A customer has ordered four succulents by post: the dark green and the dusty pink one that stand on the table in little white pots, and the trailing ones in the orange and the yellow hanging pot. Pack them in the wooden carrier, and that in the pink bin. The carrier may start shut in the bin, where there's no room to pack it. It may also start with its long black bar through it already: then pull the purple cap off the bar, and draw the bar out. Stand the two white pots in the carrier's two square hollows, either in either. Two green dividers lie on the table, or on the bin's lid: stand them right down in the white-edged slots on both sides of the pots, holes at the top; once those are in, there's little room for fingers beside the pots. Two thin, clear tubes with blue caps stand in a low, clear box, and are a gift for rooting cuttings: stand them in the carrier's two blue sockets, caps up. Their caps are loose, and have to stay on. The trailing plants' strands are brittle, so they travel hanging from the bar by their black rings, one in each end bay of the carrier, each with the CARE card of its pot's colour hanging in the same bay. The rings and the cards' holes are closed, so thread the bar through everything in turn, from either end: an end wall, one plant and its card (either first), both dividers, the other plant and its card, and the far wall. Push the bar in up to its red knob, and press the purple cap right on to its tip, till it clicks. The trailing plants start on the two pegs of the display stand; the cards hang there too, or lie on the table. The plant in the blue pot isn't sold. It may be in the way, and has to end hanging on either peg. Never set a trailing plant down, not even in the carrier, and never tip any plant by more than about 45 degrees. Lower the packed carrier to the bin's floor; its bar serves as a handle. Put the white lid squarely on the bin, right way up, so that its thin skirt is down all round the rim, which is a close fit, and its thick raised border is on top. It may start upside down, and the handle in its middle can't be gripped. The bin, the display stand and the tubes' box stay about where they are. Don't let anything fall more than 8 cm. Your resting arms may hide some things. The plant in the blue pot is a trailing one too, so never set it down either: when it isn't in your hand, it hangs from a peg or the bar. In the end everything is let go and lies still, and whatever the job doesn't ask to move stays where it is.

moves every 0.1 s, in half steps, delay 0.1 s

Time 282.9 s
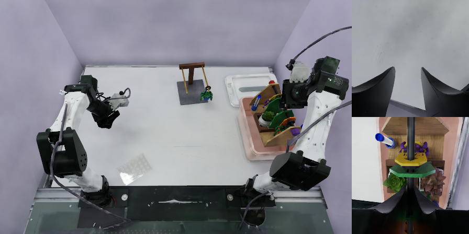C559 R598668366494583556600504504009 L421710369532594513550495413045

R510456513523504488491
R510456513523504488491
R507458512521504489491
R506466510516502491491
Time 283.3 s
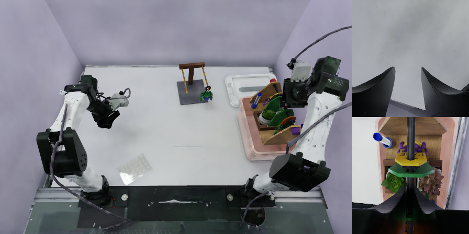C559 R599666366497580560600502503009 L421710369532594513550495413045

R506480508508500494491
R504492509
R504494509
R504494509
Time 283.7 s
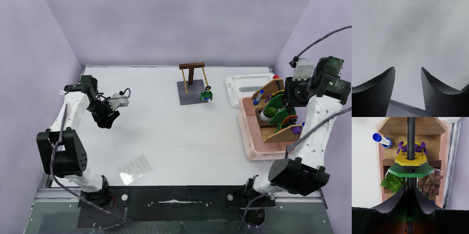C559 R599663366499578563600499502009 L421710369532594513550495413045

R503496507
R503500507
R502506506
R502506504
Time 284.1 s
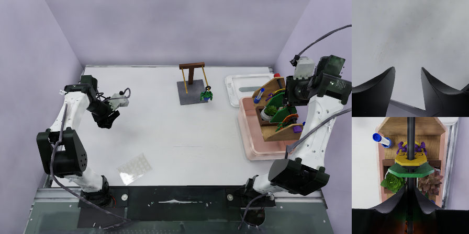C559 R600662367500577564600498502009 L421710369532594513550495413045

R499520509502500499491
R499534513507498497491
R498558512507498497491
R497572503
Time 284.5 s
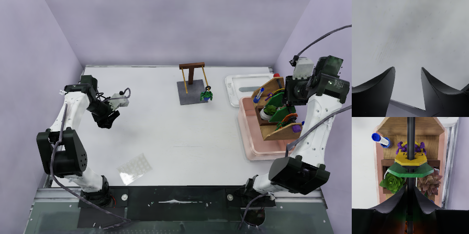C559 R601665369500577564600498502009 L421710369532594513550495413045

R495568498
R496562500507500497491
R496560502509500496491
R496562502507500497491
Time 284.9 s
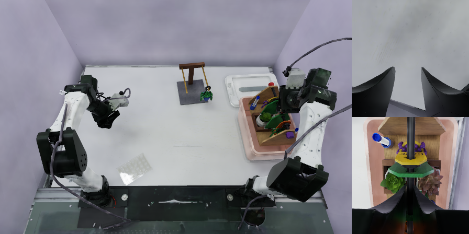C559 R600678369500577563600499502009 L421710369532594513550495413045

R496566502507500497491
R496566502507500497491
R496566500507500497491
R495564498506500498491
